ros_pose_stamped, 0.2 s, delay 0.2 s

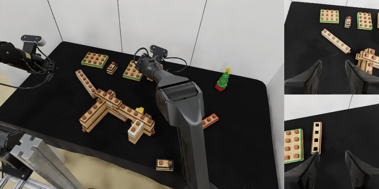R 498 -61 118, 65 -11 -75, -17 -99 0, 51. L 262 307 230, 56 -1 -83, 9 -99 7, 48. Camera -133 -193 736, 60 20 -77, 32 -95 0
right_pose: {position: {x: 0.4981, y: -0.0614, z: 0.1178}, orientation: {x: 0.932, y: -0.080, z: 0.353, w: 0.028}}
right_gripper: {position: 0.0512}
left_pose: {position: {x: 0.2624, y: 0.3072, z: 0.2301}, orientation: {x: 0.955, y: 0.052, z: 0.293, w: 0.023}}
left_gripper: {position: 0.0477}

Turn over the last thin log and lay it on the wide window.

right_pose: {position: {x: 0.5015, y: -0.0195, z: 0.0861}, orientation: {x: 0.923, y: -0.082, z: 0.373, w: 0.033}}
right_gripper: {position: 0.0519}
left_pose: {position: {x: 0.2390, y: 0.3431, z: 0.2268}, orientation: {x: 0.936, y: 0.078, z: 0.343, w: -0.019}}
